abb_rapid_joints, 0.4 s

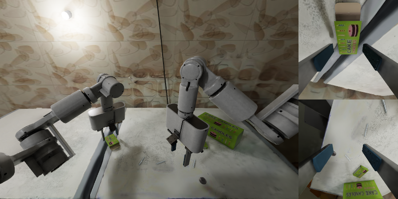R joints -1 96 40 -64 68 125 -54, 392 -111 103, 0 0 -100, 89 46 0, 65. L joints -163 -104 140 -51 -37 109 97, 572 207 41, 13 10 -99, -59 81 0, 64. Torso joints 87. Base. Camera 50 1 504, 90 0 -44, 0 -100 -1
T_ROB_R: MoveAbsJ [-1.2,96.2,40.4,-63.7,68.3,125.0,-54.5], vmax, fine, tool0;
T_ROB_R: g_MoveTo 65.4;
T_ROB_L: MoveAbsJ [-162.9,-104.1,140.3,-50.8,-36.9,108.8,96.5], vmax, fine, tool0;
T_ROB_L: g_MoveTo 64.4;
Set_torso [87.0];
Set_base [0.0,0.0,0.0];

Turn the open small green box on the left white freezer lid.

T_ROB_R: g_MoveTo 64.3;
T_ROB_L: MoveAbsJ [-161.7,-103.9,140.6,-50.8,-36.5,108.1,96.9], vmax, fine, tool0;
T_ROB_L: g_MoveTo 62.9;
Set_base [-0.1,0.1,0.0];
